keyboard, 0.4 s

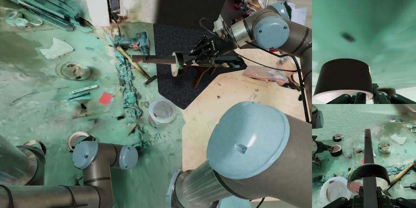R 192 586 507, -71 71 -4, -5 0 100, 23. L -236 866 228, -73 64 22, -30 -1 -96, 14. Camera 866, 10 88 47, 99 -11 0

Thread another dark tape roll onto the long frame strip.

R> x23 L> r1 x13
